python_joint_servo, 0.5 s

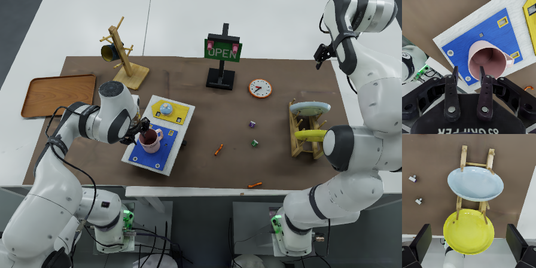R joints -2 2 -7 -84 -1 78 -10, 513 -494 370, -16 1 -99, 3 -100 -1, 88. L joints -13 -51 -20 -151 -15 103 -60, 264 262 220, 0 0 -100, 69 -72 0, 40. Camera -168 -4 1145, 44 1 -90, 2 -100 0
right.servo_j([-0.042, 0.036, -0.127, -1.464, -0.011, 1.353, -0.167])
right.gripper.move(0.088)
left.servo_j([-0.229, -0.884, -0.343, -2.631, -0.269, 1.790, -1.050])
left.gripper.move(0.040)

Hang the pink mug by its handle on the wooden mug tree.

left.servo_j([-0.245, -0.876, -0.361, -2.699, -0.289, 1.867, -1.063])
